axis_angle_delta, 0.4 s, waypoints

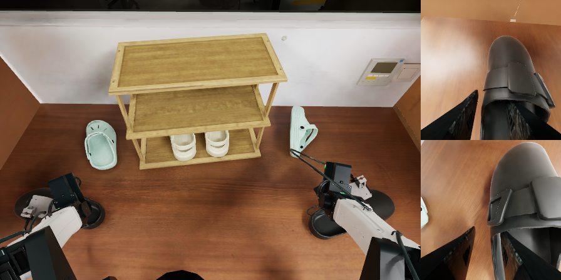R 300 -378 59, 38 -48 -79, -90 -39 -19, 42. L 221 487 62, 11 74 -67, 99 -7 8, 41. Camera -11 9 786, 59 1 -80, 2 -100 0

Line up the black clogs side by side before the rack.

right position: -0.8 0.5 -1.2; rotation: 0.47 0.65 0.60 2.6; gripper: 4.2
left position: -0.6 -0.7 -1.3; rotation: -0.60 0.60 -0.53 3.2; gripper: 4.2
